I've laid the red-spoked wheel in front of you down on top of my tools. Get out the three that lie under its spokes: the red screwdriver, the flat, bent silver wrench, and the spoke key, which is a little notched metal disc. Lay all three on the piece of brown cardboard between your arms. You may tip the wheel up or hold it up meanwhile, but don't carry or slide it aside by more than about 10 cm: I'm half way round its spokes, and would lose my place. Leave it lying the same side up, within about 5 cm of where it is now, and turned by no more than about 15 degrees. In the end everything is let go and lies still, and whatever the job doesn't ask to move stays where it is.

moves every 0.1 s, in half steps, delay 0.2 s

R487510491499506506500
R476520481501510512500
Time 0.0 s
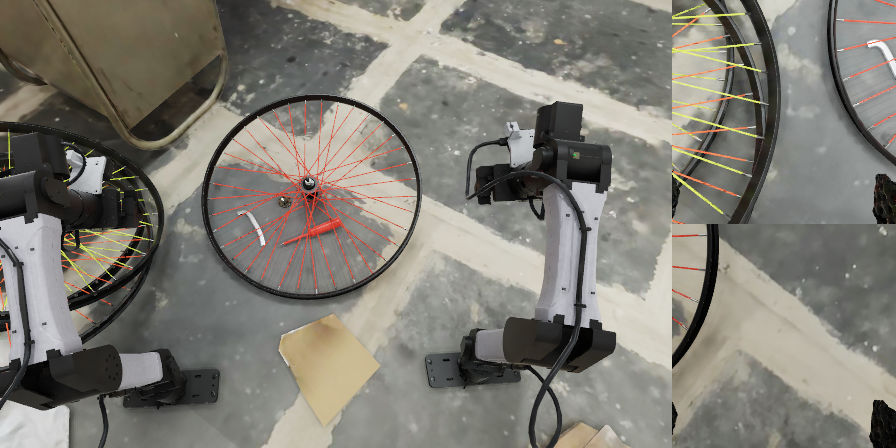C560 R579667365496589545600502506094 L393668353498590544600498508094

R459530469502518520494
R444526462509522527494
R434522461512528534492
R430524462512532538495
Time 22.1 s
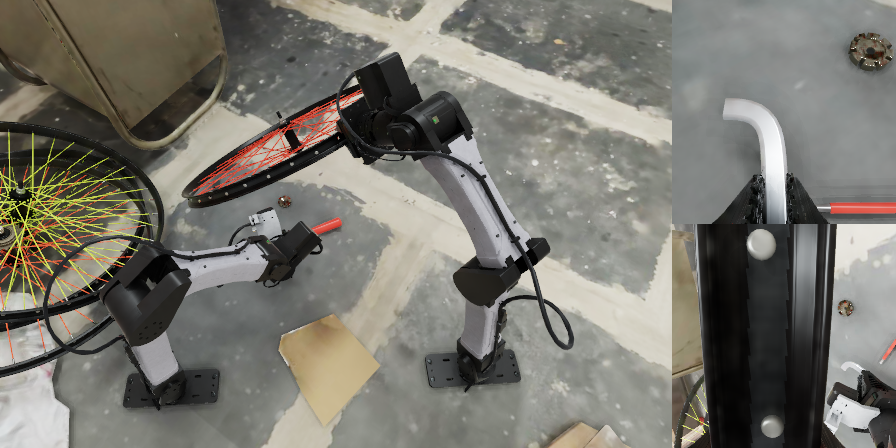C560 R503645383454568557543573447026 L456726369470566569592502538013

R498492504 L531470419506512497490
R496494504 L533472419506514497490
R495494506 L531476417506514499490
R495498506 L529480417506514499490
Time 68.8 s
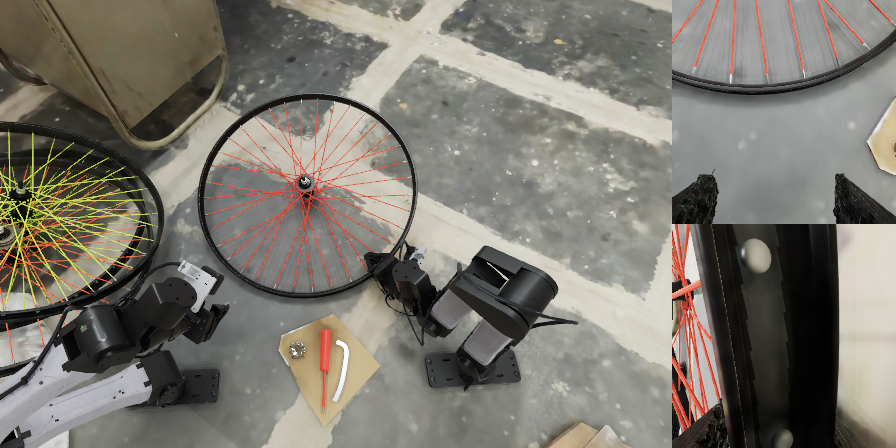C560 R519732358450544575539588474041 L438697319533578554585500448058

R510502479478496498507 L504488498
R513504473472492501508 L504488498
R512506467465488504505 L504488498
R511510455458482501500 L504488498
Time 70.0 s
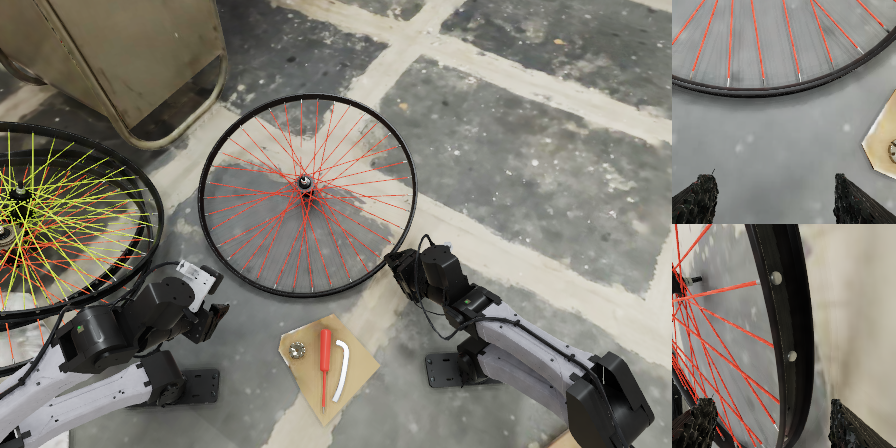C560 R531719349449559562542580458056 L438695319534577554585499447058

R492472465488490501500
R489484471490490503500
R484478478493490505500
R482470484497490508500
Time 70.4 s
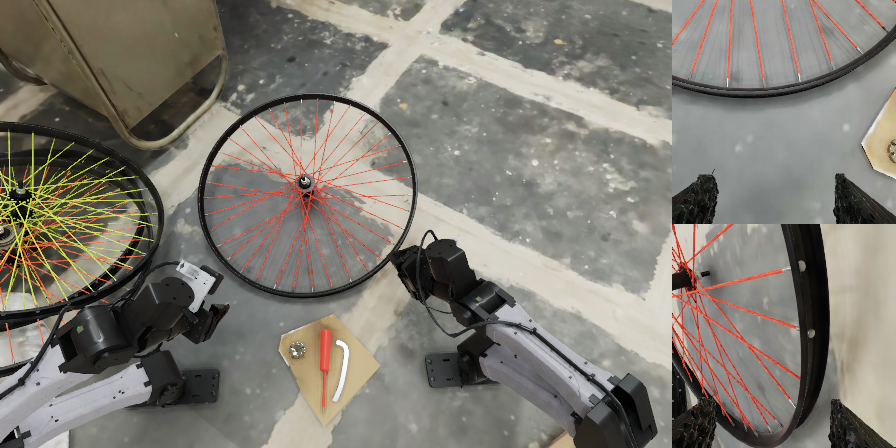C560 R532714346450564559544577454056 L438695319535577554585499447058

R481466486499490510500
R479464486499490510500
R479464486501490510500
R479464488501490510500
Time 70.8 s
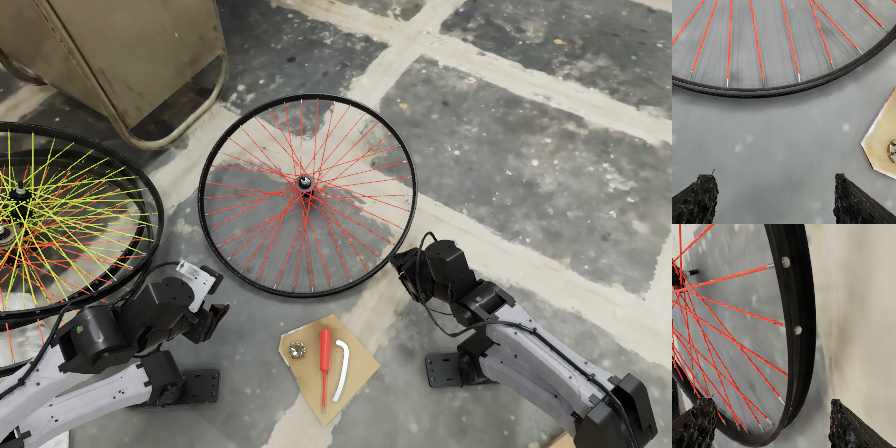C560 R533715345451565558545576453056 L438695319535577554585499447058

R479464488501490510500
R479464488501490510500
R479464488501490510500
R479464488501490510500
R481466490501492508500
R487478493499494506500
R495492493
R499500494
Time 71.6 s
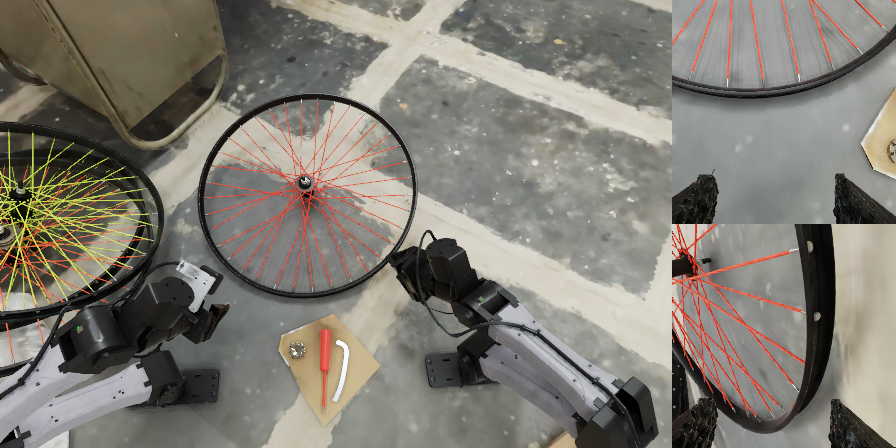C560 R531711345447563557544578456056 L438695319535577554585499447058

hold
hold
R498496500
R498496500
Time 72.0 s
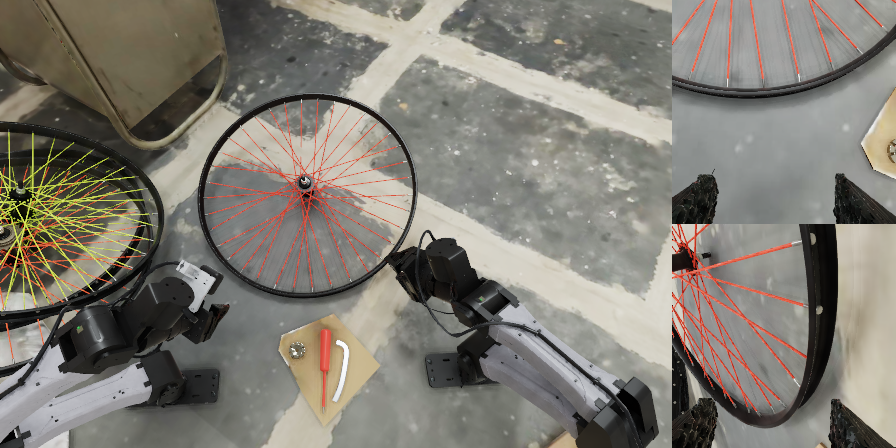C560 R530711344446563556544578455056 L438695319535577554585499447058

R498496500
R498496500
R498496500
R498496500
R498496500
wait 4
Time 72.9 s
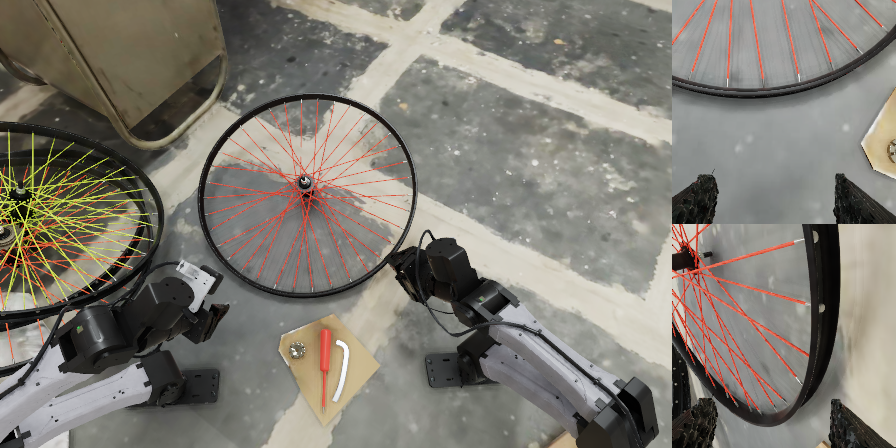C560 R530710344446563556544578455056 L438695319535577554585499447058

hold
hold
hold
hold
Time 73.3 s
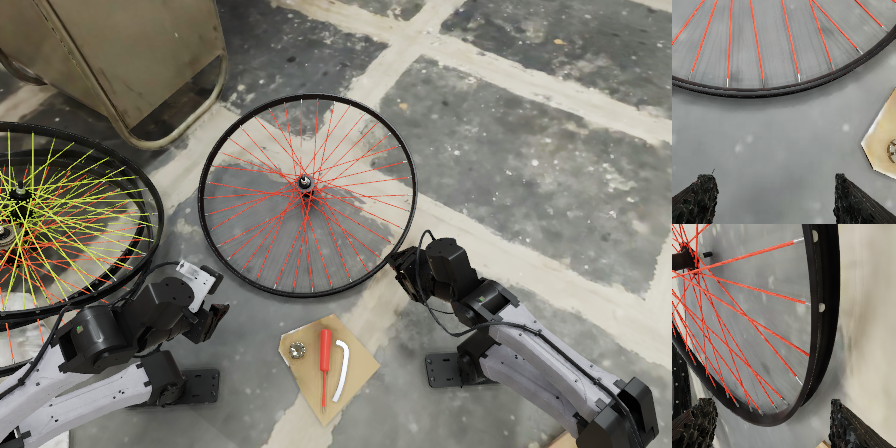C560 R530710344446563556544578455056 L438695319535577554585499447058

hold
hold
hold
hold
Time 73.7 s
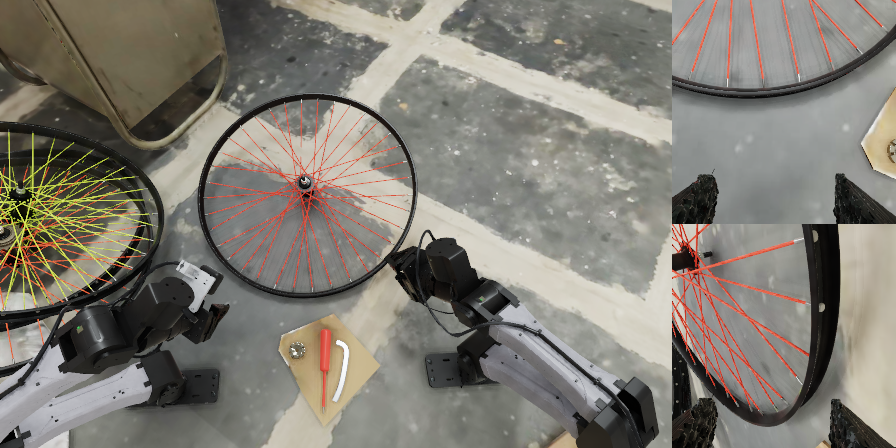C560 R530710344446563556544578455056 L438695319535577554585499447058

done
